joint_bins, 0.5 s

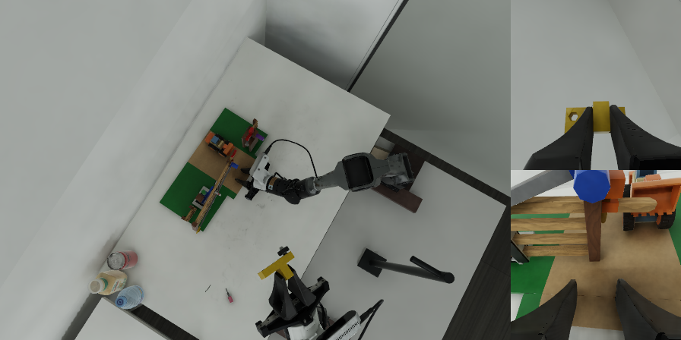R joints 43 125 -63 56 -35 -20, 438 -33 21, 83 12 -54, 3 -98 -17, 34. L joints -9 70 -114 -85 25 83, 218 157 752, 57 -53 63, -43 -85 -31, 14. Camera 291 131 1440, 8 -14 -99, -86 -50 0

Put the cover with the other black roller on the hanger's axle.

128 128 128 129 129 128 97 129 128 127 131 129 142 0
